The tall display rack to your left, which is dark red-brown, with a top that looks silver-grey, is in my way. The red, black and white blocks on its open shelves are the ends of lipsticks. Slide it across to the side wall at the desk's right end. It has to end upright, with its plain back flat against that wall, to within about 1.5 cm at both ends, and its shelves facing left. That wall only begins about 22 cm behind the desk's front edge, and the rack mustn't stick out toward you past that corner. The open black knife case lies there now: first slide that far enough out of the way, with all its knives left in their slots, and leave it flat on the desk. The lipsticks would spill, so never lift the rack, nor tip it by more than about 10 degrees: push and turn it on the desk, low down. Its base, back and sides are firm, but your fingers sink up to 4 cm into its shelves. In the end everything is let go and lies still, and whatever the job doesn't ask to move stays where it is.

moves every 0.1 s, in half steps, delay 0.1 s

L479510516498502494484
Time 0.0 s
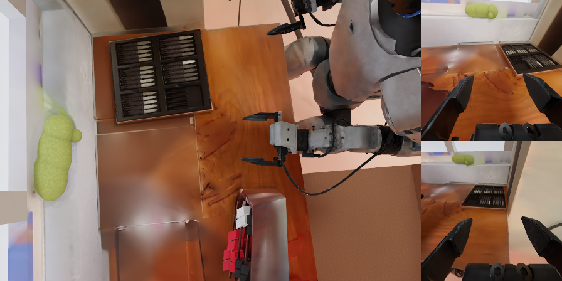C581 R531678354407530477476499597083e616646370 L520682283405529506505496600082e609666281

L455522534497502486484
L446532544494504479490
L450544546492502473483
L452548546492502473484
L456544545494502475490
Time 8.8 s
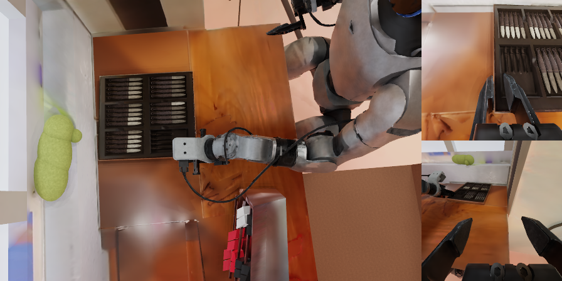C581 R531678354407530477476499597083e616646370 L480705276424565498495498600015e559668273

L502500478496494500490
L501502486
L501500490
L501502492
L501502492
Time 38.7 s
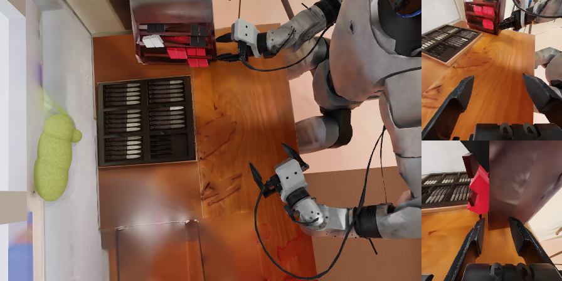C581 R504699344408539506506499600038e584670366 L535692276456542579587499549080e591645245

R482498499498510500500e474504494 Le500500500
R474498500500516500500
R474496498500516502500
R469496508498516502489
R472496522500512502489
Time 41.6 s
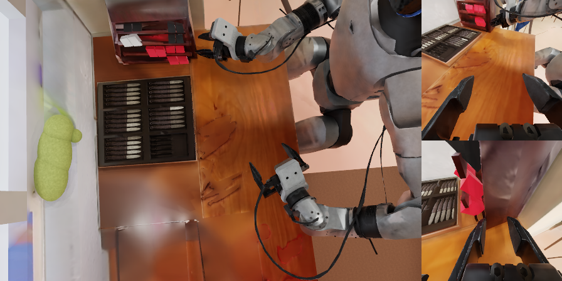C581 R494699347411540521522498597039e573671363 L535692276456543579587499549080e591645245

R559454495496468502514
R535464489494478503500
R529472490494482502524
R529478494496484500524
R532478499498484500514
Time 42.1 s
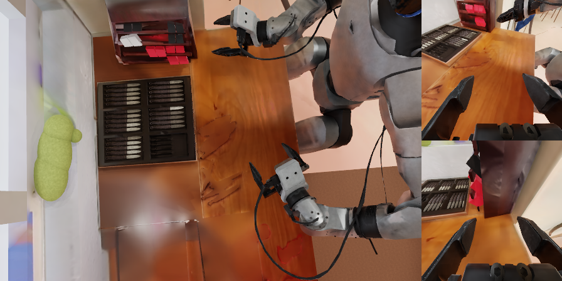C581 R504692349408539506506498600074e583668374 L535692276456543579587499549080e591645245

R528480496498486500500
R522484498496490500500
R518488497496492500500
R516490499498492500500
R516490501498492500500
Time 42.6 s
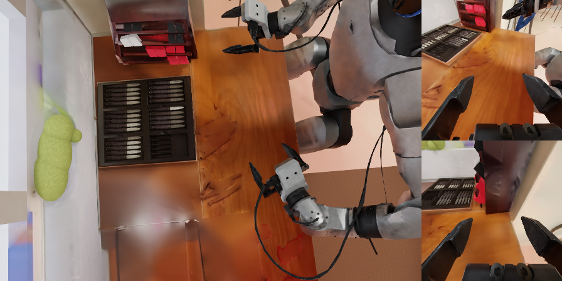C581 R509689349408539498498499600082e587665379 L535692276456543579587499549080e591645245

R516490501498492500500
R514490501498494500500
R508492499
R504496498
hold
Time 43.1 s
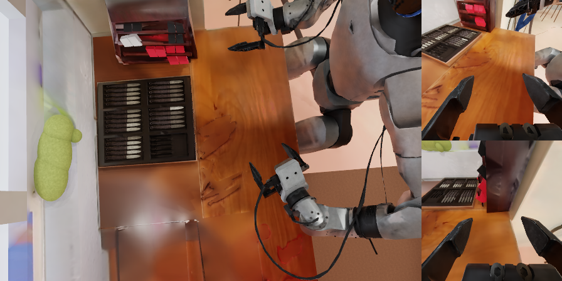C581 R512687350408539495493498600082e589663382 L535692276456543579587499549080e591645245

hold
hold
hold
hold
hold
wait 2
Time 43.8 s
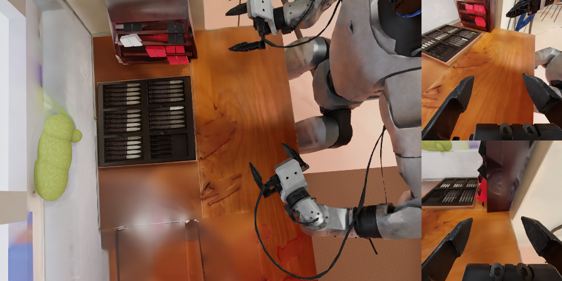C581 R512687349408539494493499600082e589663382 L535692276456543579587499549080e591645245

hold
hold
hold
hold
hold
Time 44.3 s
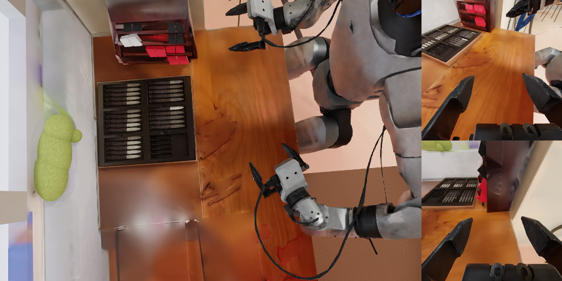C581 R512687349408539494493499600082e589663382 L535692276456543579587499549080e591645245

hold
hold
hold
hold
hold
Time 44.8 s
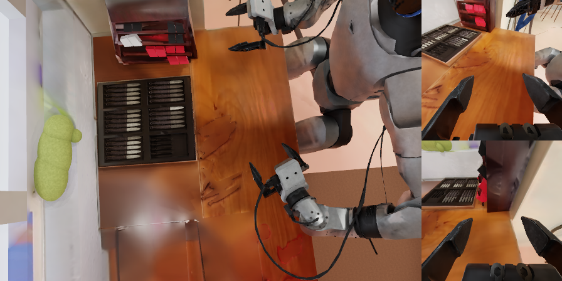C581 R512687349408539494493499600082e589663382 L535692276456543579587499549080e591645245

done
